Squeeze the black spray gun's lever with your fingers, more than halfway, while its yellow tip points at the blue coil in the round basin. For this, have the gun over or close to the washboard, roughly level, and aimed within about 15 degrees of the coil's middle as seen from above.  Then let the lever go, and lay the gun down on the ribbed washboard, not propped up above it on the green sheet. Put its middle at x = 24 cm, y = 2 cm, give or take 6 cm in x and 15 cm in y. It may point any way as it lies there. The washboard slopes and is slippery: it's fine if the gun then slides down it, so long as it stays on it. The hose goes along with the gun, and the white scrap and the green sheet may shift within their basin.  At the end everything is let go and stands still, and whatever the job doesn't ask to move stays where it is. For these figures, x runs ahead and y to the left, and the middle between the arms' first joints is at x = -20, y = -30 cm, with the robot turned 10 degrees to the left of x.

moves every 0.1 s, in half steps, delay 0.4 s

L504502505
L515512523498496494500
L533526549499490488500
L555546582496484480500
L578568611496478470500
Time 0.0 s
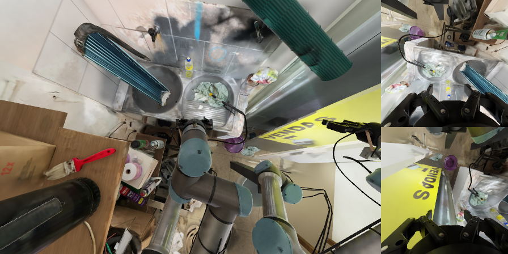C582 R658643278499588548400498502088 L502641281500587549400500500088

L598592638493472462500
L616618656492466457500
L628646669488462451500
L602620631489470462500
L606640630486468458500
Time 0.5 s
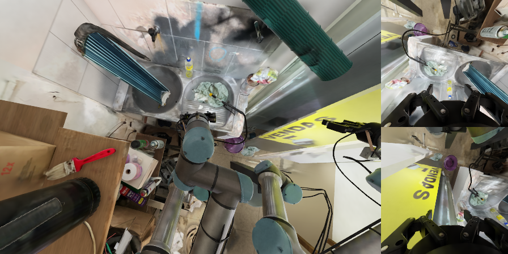C582 R658643278499588548400498502088 L509647292505588548401509493088

L611660626485464454500
L621690630481460449500
L598658601484468459500
L599676592481466456500
L598690580479464454500
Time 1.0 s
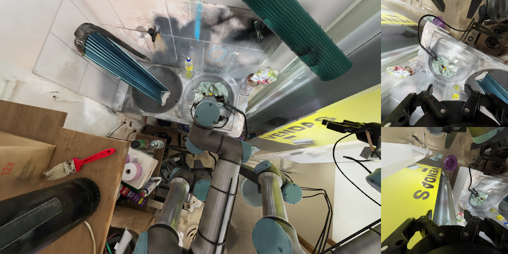C582 R658643278499588548400498502088 L525666314516588545408530475088

L601710571474460451500
L600724559471458450500
L593724542469460451500
L582714524470462454500
L569694507472466460500
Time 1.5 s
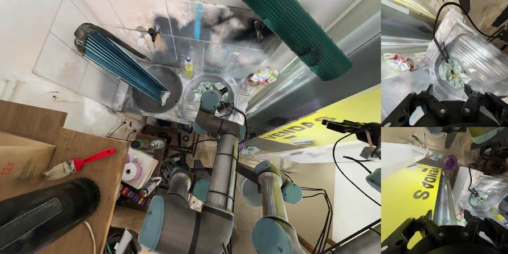C582 R658643278499588548400498502088 L541693330529586541424547455088

L557668496475470465500
L543634490480476473500
L530598489484484480500
L520564490490490486500
L510536493493494491500
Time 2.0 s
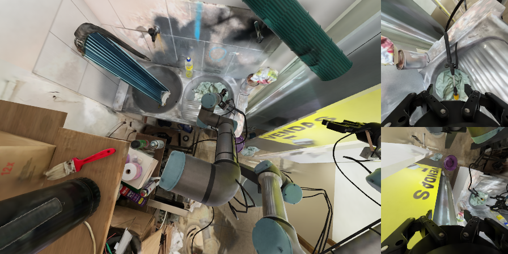C582 R658643278499588548400498502088 L554725335542584535448554434088

L507520496497498497500
L503510497
L502506499
L502504499
hold
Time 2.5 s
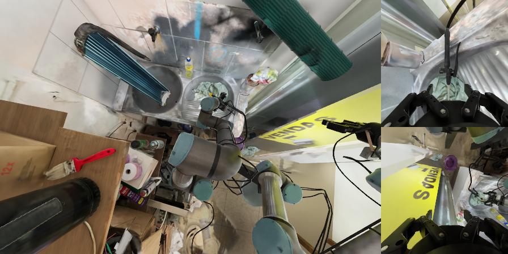C582 R658643278499588548400498502088 L558736334547582533457554427088

hold
hold
hold
hold
L506508505500500500468
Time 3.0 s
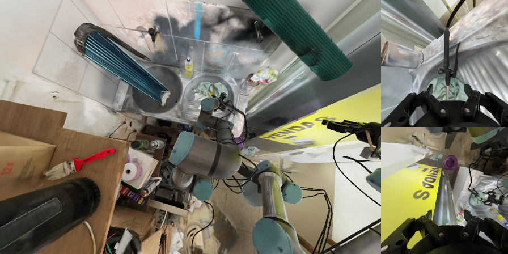C582 R658643278499588548400498502088 L558737334547582533457553427088

L510518507500500500468
L515526510500500500468
L518530513
L515526510501500502485
L515526510501500502490
L513524511501500502491
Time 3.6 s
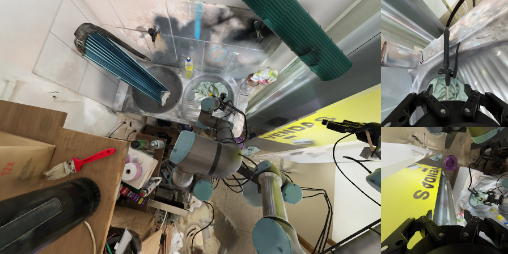C582 R658643278499588548400498502088 L559739334547582533457553427071

L513524511500500500491
L513524511
L509518508
L506512507500500500460
L503506503500500500460
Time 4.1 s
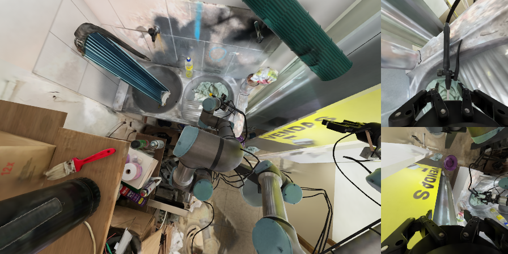C582 R658643278499588548400498502088 L561743336546582533457553427047

L502502501500500500460
hold
L500500500500498500470
L500500500500498500483
L500500500500498500483
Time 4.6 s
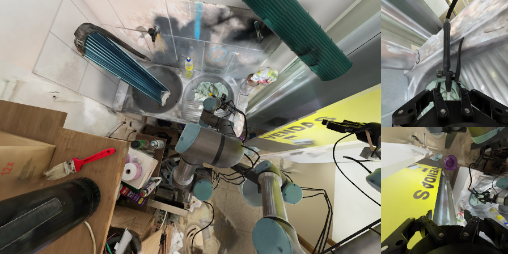C582 R658643278499588548400498502088 L562745337547582532457553427030

L500500500500500500483
hold
hold
hold
hold
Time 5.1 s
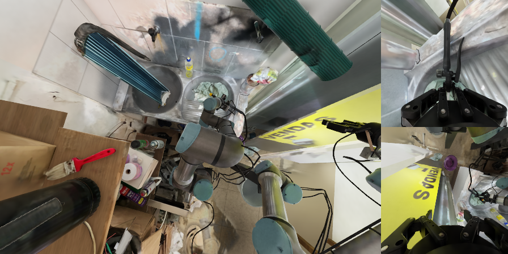C582 R658643278499588548400498502088 L562745337546582533457553427018

L500496500
L500492500
L500484500
L500474500
L499460502
L499448502
L499456502
L499466504
L499478504
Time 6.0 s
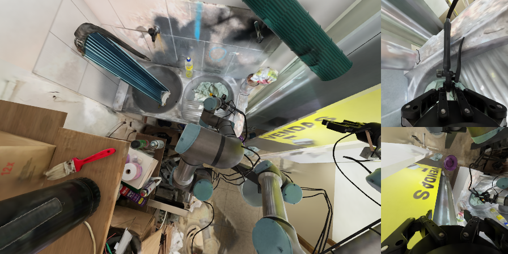C582 R658643278499588548400498502088 L562743336546583532457553427018

L499486504
L499490502
L499492502
L499494502
L499496502
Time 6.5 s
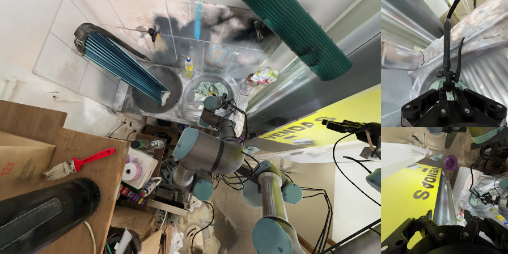C582 R658643278499588548400498502088 L562739336546583532457553427018

hold
hold
hold
hold
L495502497499498502490
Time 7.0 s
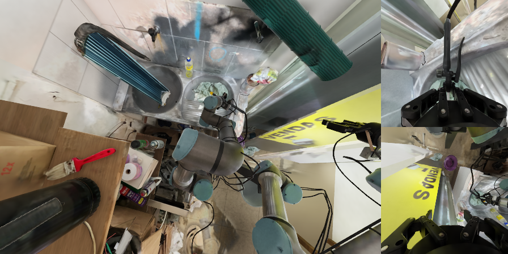C582 R658643278499588548400498502088 L562738337547582532457553427018

L477502494494496508490
L452500485485492515490
L421498471479488523490
L389494455471484529490
L363488437467482537490
L345484418462482540490
L336478401458482543490
L338474393458484541490
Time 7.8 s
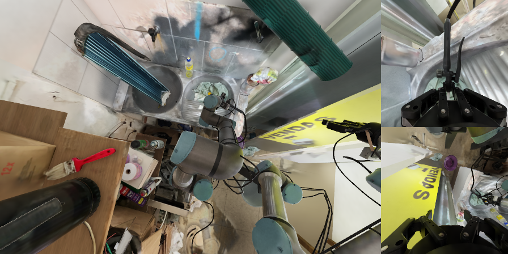C582 R658643278499588548400498502088 L556738335540587529456546423018

L350470389461486538490
L371472400466488533490
L404476419474492524490
L436484444484496517490
L463490465490498509490
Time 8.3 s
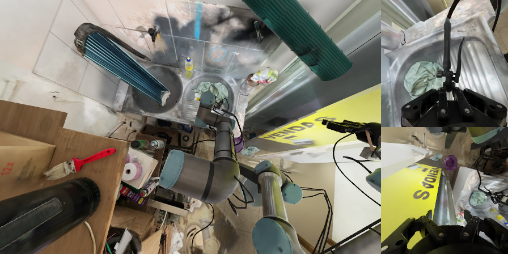C582 R658643278499588548400498502088 L530734321516598511458517411018

L482496480495500506490
L490500488
L496502493
L499502496
hold
